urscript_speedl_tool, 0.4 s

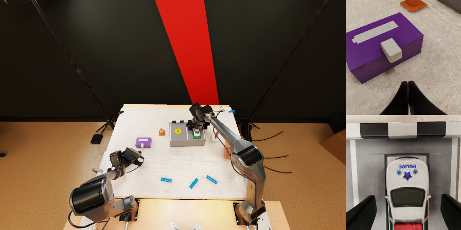R 135 765 506, -2 97 24, 100 1 5, 67. L -238 839 370, 43 58 70, 85 0 -52, 0. Camera 876, -2 77 63, 100 3 0

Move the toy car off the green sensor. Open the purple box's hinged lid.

speedl(in_tool([0.000, 0.000, 0.000, 0.00, 0.00, 0.00]), a=5) # right
rq_move(82) # right
speedl(in_tool([-0.002, -0.001, 0.004, 0.00, 0.00, 0.00]), a=5) # left
rq_move(255) # left
